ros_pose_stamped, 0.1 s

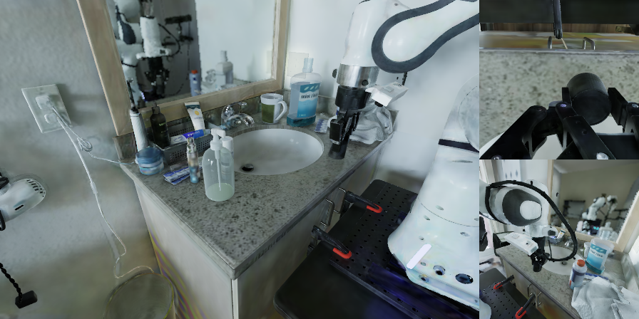R 263 -86 78, 0 1 -100, 2 100 1, 43. Camera 49 535 379, 61 -61 -50, -71 -70 -1
pose: {position: {x: 0.2629, y: -0.0857, z: 0.0776}, orientation: {x: 0.010, y: 1.000, z: 0.007, w: 0.001}}
gripper: {position: 0.0426}

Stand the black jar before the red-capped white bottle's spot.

pose: {position: {x: 0.2645, y: -0.0756, z: 0.0785}, orientation: {x: 0.010, y: 1.000, z: 0.006, w: 0.000}}
gripper: {position: 0.0020}
